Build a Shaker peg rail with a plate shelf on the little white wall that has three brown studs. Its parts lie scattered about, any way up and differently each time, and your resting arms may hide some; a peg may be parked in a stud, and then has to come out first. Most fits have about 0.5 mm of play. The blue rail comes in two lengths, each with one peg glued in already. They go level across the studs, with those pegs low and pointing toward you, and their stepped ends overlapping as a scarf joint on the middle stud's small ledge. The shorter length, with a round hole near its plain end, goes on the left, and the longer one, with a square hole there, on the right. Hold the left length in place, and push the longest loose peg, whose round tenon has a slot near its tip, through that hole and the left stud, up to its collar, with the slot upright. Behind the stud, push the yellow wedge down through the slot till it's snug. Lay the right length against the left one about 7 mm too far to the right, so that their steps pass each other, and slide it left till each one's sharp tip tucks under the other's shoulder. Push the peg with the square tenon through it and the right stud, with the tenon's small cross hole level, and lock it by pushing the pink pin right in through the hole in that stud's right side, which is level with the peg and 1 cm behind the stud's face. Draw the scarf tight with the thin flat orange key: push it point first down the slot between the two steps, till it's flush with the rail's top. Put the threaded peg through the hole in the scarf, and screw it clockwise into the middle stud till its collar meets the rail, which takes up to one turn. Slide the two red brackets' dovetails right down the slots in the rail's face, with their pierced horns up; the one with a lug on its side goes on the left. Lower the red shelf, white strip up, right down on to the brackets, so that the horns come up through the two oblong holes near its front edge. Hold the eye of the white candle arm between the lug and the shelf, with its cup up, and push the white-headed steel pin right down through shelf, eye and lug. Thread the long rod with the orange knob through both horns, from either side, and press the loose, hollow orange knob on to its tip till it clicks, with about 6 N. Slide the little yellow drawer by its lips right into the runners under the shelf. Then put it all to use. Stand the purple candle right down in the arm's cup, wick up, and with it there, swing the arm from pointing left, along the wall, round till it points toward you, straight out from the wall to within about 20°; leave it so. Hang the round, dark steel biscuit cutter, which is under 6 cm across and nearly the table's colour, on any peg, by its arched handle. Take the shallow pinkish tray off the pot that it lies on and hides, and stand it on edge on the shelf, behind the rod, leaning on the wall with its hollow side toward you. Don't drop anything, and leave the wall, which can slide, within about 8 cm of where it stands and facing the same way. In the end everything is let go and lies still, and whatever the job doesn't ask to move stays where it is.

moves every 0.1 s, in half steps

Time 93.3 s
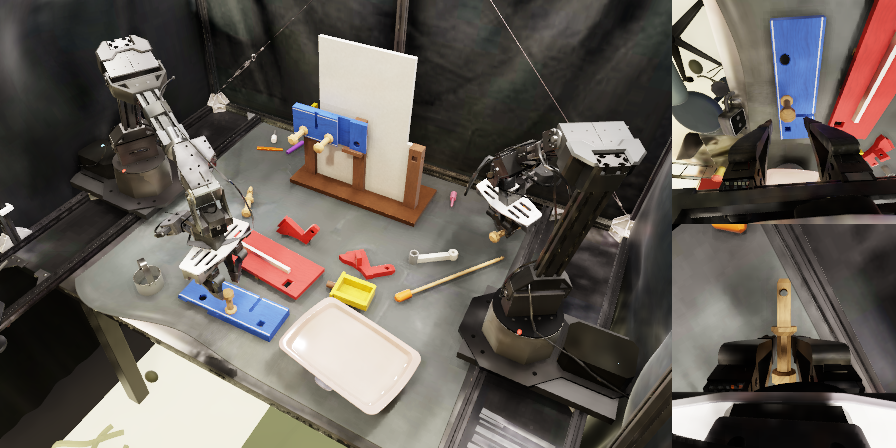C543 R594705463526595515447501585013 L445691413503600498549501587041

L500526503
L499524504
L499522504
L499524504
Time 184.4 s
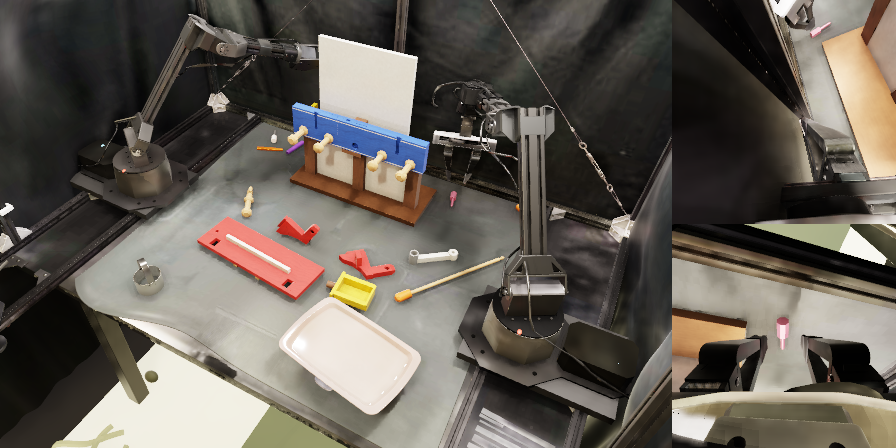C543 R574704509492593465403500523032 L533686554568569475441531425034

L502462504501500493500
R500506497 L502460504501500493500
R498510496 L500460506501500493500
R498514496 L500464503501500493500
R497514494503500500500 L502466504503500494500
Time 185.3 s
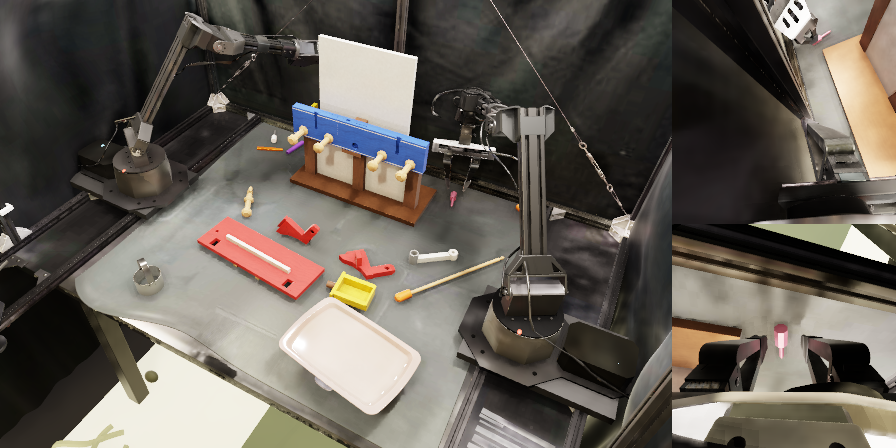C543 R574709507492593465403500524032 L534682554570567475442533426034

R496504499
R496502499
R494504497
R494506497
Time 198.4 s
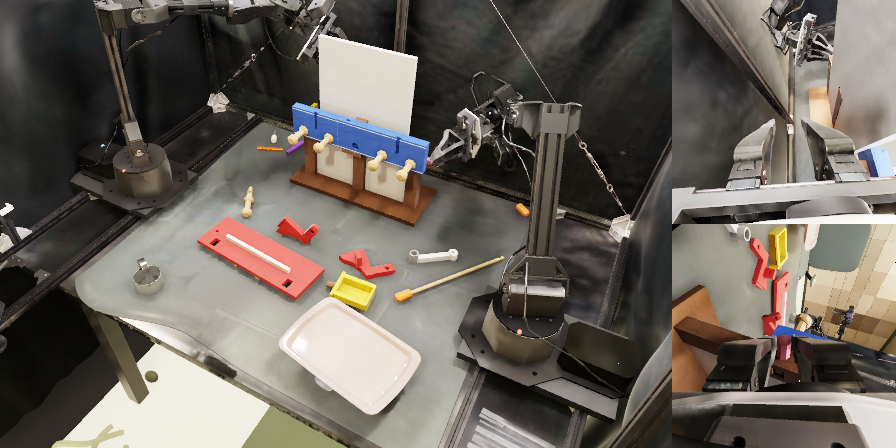C543 R550674489425534443515592535014 L507639545582553479459530414034

R504498493
R503498494
R503498494
R501500496
R498498496
R496498496
R494498497
R493498499
R490498499
R489498501
R486498501
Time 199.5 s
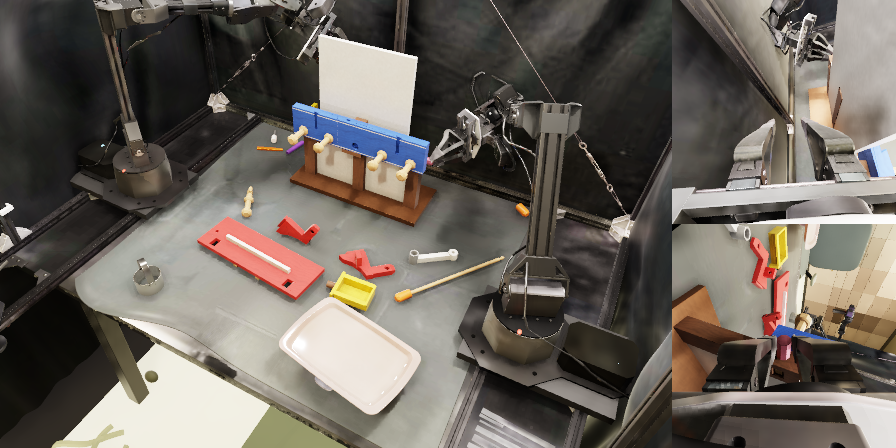C543 R550674489425534443515592535013 L507639545582553479459530414034

R483498501
R482498502
R482498502
R482498502
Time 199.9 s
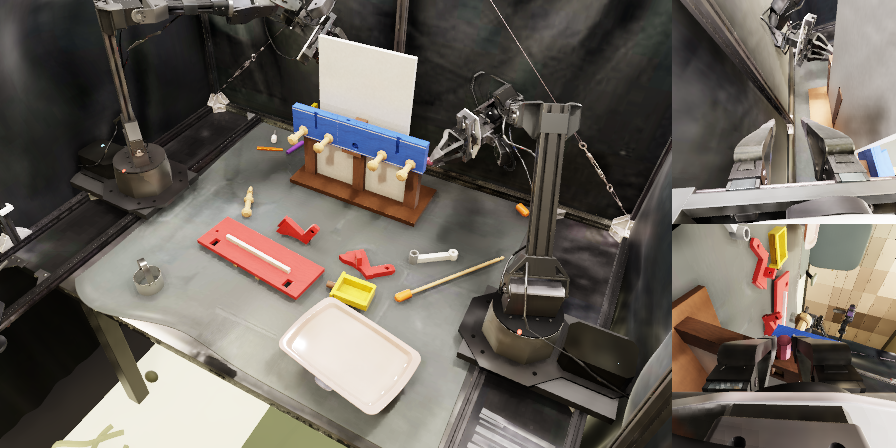C543 R550674489425534443515593535013 L507639545582553479459530414034

R482498502
R483498504
R482498502
R482498502
R482498502
R482498502
R485498502
R483498501
R483498501
R489498501
R494498500501502501490
R497500500
R493500499
R489498501
R487496499
R486496501
R486496501
R487498502
R486498501
R486500501
R484500499
R483500498
R484498499
R484496499
R486496501
R485496502
R486498504
R486498504
R485500505
R483500504
R486498504
R487498502
R487498502
R487498502
R487498502
R487498502
R486498504
R486498504
R487498502
R487498502
R487498502
R487498502
R487498502
R487498502
R490498502
R494498500
R496498499
R500498497500502500490
R503498497
R507498495
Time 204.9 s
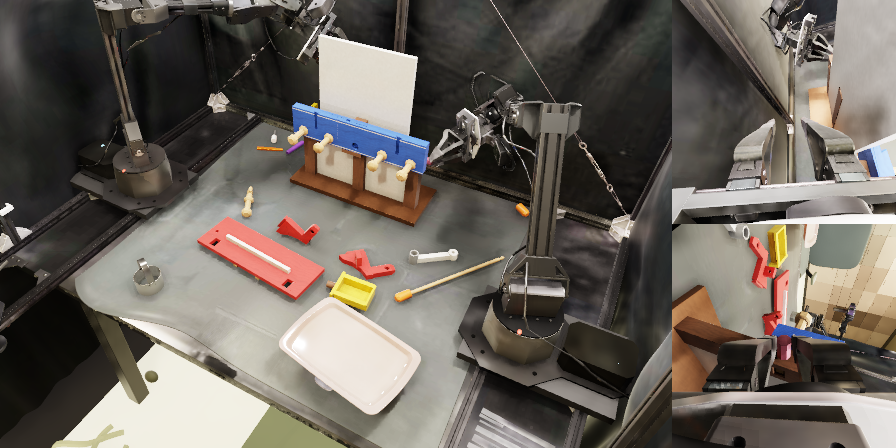C543 R550674489425534443516593534013 L507639545582553479459530414034

R506496497
R506496497
R503496497
R503496497
R501496499
R497496500
R497496500
R493496502
R490496502
R487496502
R485498502
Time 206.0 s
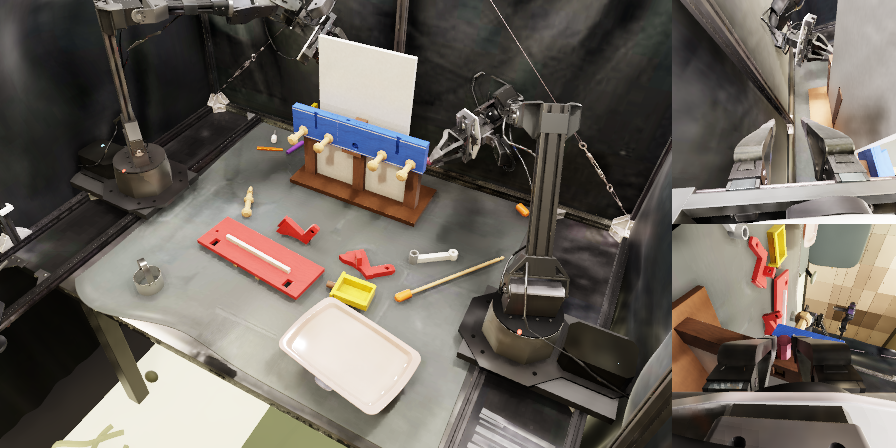C543 R550674489425533443516593533013 L507639545582553479459530414034

R485498502
R485498502
R483498504
R485498502
R485498502
R483498504
R485498502
R485496502
R483498504
R485498502
R483498504
R485498502
R485498502
R487498502
R492498500
R493498499
R496498499
R500498497
R501498496
R504498496501502501490
R508498494
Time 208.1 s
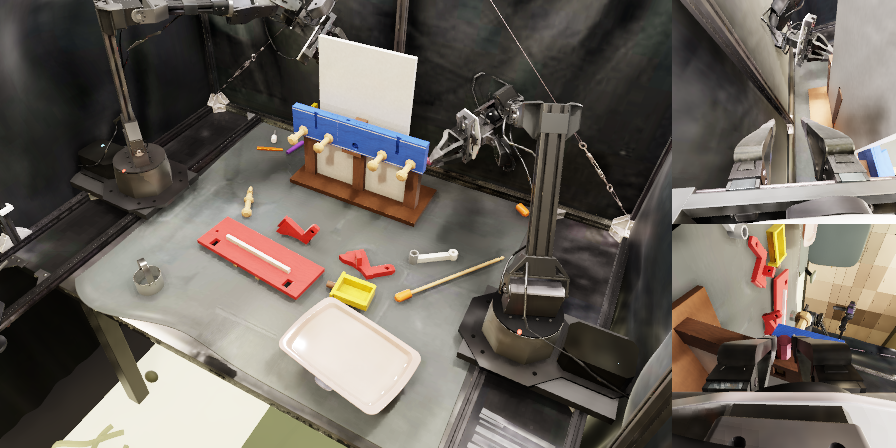C543 R550674489424533444516593533013 L507639545582553479459530414034

R505498494
R505496494
R503498494
R503498494
R501496496
R498498496
R497498497
R496496496
R494496497
R491496498
R490496499
R487494502
R485494502
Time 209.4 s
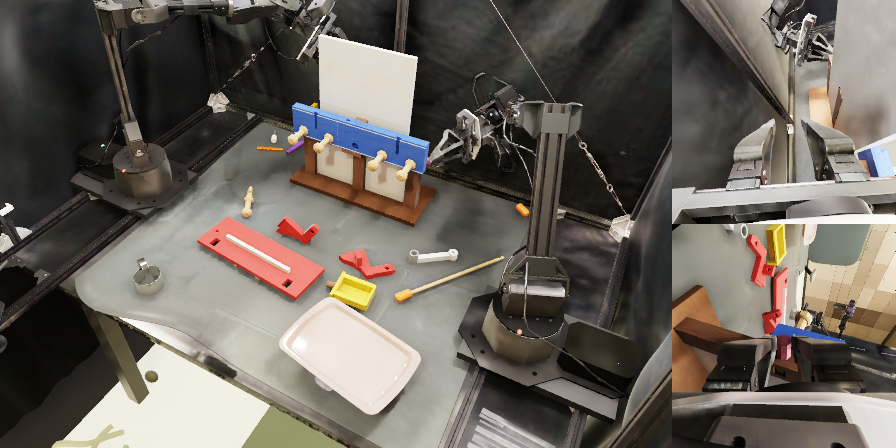C543 R550674489424533444516593533014 L507639545582553479459530414034

R483494504
R483494504
R483494504
R483494504
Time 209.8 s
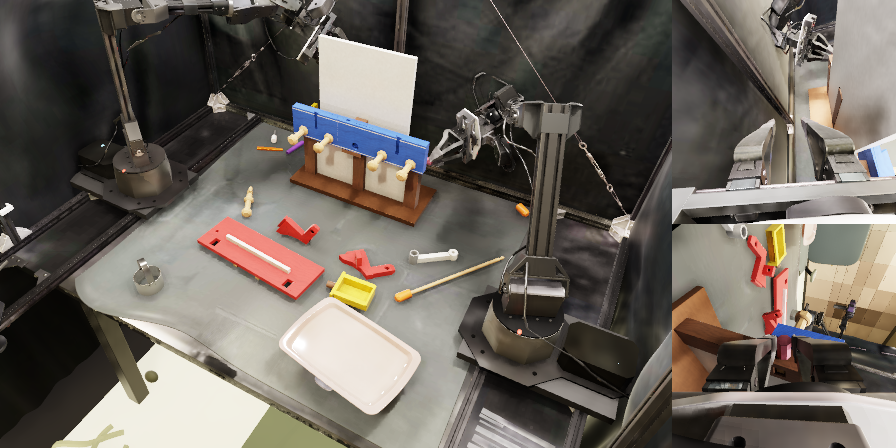C543 R550674489424533444517593532013 L507639545582553479459530414034

R483494504
R483494504
R483494504
R483494504
R483494504
R483494504
R483494504
R483494504
R483494504
R483494504
R490496502
R496498502501500501490
R496498502
R493496502
R489496501
R487496502
R486494504
R487496502
R488496505
R486498504
R486498504
R485498502
R483498501
R483496501
R483494501
R485494502
R485494505
R485494505
R485496505
R483498504
R482498505
R483496504
R486496504
R486496504
R486496504
R486496504
R486496504
R486496504
R486496504
R486496504
R486496504
R486496504
R489496503
R490496502
R494496500
R496498499501500501490
R499498499
R503496497
R504498496500500500490
R505500494
R505498494
R503498494
R503498494
R503496494
R500498494
R496498496
R494496497
R491496498
R489496498
R486496501501498501490
R483496501
R479496503
R479496503
R479496503
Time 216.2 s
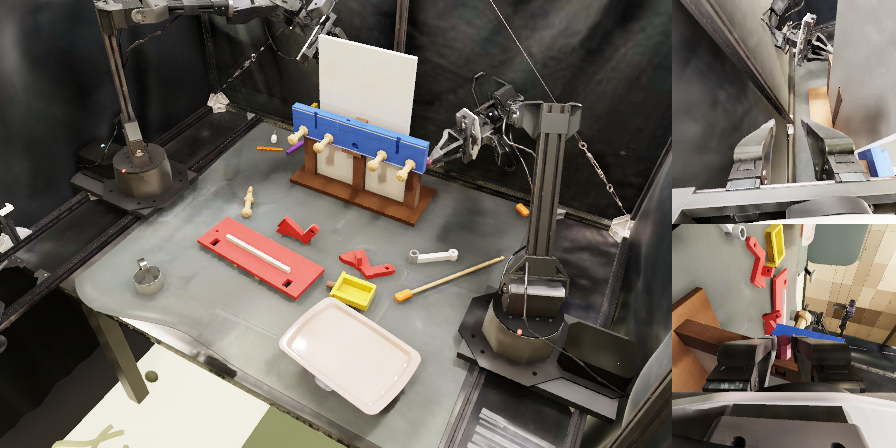C543 R550674489424533444517593531013 L507639545582553479459530414034

R480496501
R480496501
R480496501
R480496501
R480496501
R480496501
R490498502500498500514
R501502501500500500512
R501500501500500500509
R508500500
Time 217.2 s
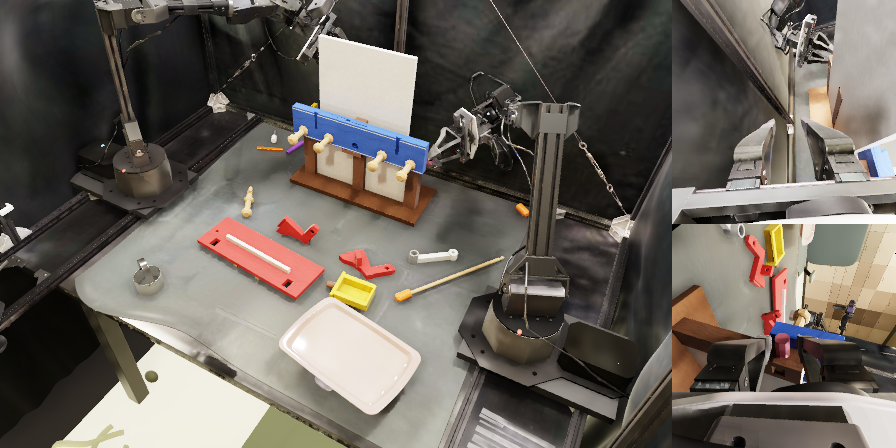C543 R549674489424533443517593531024 L507639545582553479459530414034

R514498505
R522494509
R525494511
R528492514
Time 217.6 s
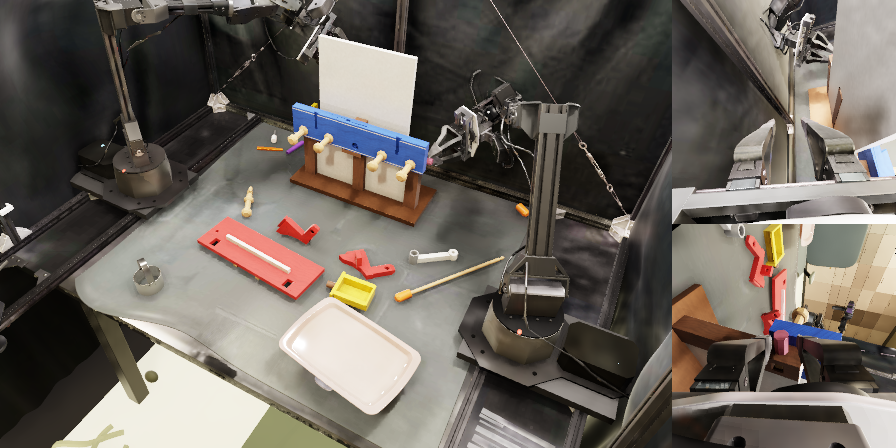C543 R550673490425533443517593531024 L507639545582553479459530414034

R539488519
R549484526
R549486526
R547490523
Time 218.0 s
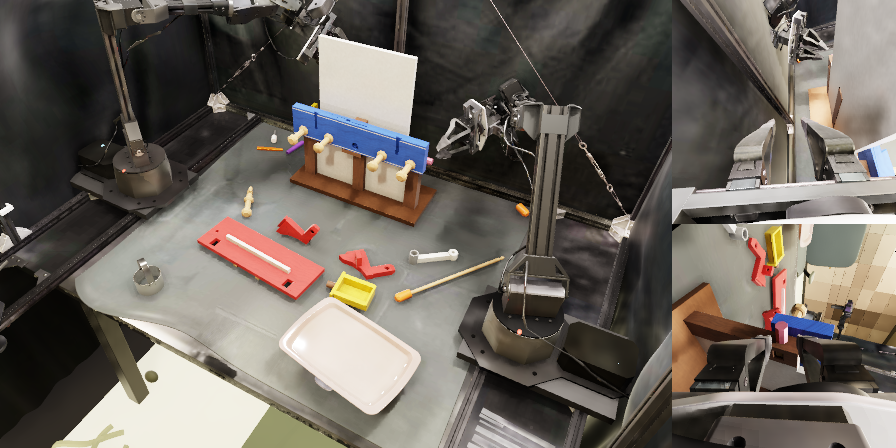C543 R555670494425533443517594531024 L507639545582553479459530414034

R530494514
R520496507
R514498502
R514500502
